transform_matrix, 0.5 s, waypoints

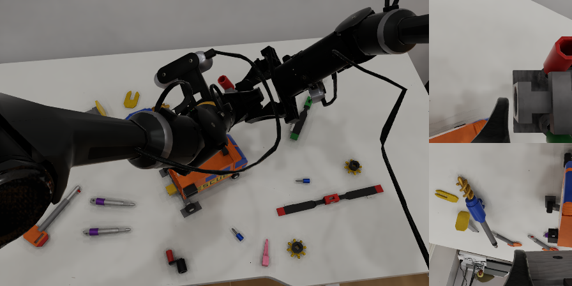R 435 -88 151, 3 73 -68, -97 -15 -21, 58. L 408 -43 194, 70 -31 -64, 4 -88 48, 73. Camera 19 24 718, 51 -6 -86, -11 -99 0
right matrix: 0.251 -0.967 0.034 0.435 -0.667 -0.147 0.730 -0.088 -0.702 -0.206 -0.682 0.151; gripper: 0.058
left matrix: 0.709 0.041 0.704 0.408 0.362 -0.878 -0.313 -0.043 0.605 0.477 -0.637 0.194; gripper: 0.073

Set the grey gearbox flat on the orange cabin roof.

right matrix: 0.251 -0.967 0.035 0.435 -0.667 -0.147 0.730 -0.088 -0.701 -0.206 -0.682 0.151; gripper: 0.047
left matrix: 0.706 0.042 0.707 0.429 0.365 -0.877 -0.312 -0.049 0.607 0.478 -0.634 0.179
